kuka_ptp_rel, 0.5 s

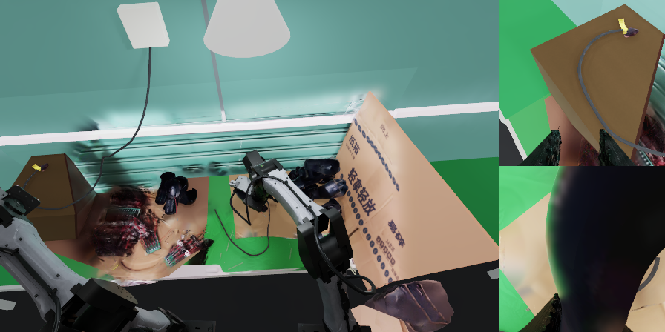R joints 28 123 106 -62 -8 -35, 393 9 93, 10 21 -97, 89 -45 -1, 23. L joints 57 93 105 -48 1 -2, 250 612 351, 45 67 -59, 84 -54 3, 28. Camera -17 -23 865, 60 6 -80, 3 -100 -5

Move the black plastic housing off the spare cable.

R: PTP_REL {A1 3.75, A2 9.44, A3 15.43, A4 -4.90, A5 4.54, A6 18.39}
R: GRIP(20.2)
L: GRIP(28.0)
